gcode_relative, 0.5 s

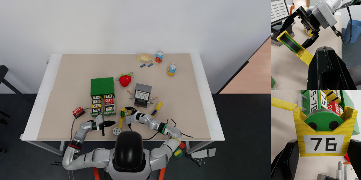R 309 45 97, 40 79 -46, 68 8 73, 62. L 214 112 156, 29 -94 -18, -95 -31 10, 0. Camera -108 -15 1107, 51 1 -86, 5 -100 2

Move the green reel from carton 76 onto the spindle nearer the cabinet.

T1 G91 G1 X14.9 Y-7.9 Z-0.2 A-5.7 B-11.6 C-3.6 S57.9
T2 G91 G1 X46.9 Y-7.1 Z-18.0 A4.1 B9.7 C8.8 S23.2
